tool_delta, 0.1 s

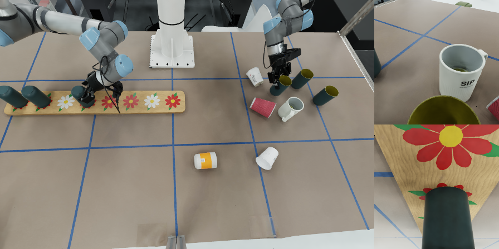R -466 709 479, -81 58 -4, 5 0 -100, 88. L 538 725 568, 40 68 -61, -83 -1 -55, 69. Camera 810, 4 91 41, 100 -5 0

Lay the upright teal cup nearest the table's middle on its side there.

R500512427500522500499 L527535466501484487459
